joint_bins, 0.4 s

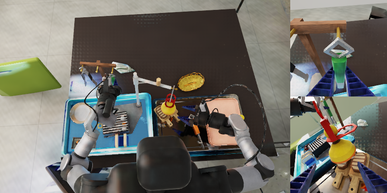R joints -13 -59 24 -80 31 -56 6, 390 -196 167, 42 89 -19, 79 -46 -41, 87. L joints -29 34 -18 -109 8 55 57, 581 178 245, 91 -14 -39, -15 -99 0, 22. Camera 6 25 1356, 38 -2 -92, -7 -100 -1

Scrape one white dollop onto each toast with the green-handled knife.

81 137 139 179 149 80 97 239 128 128 128 128 128 128 128 0
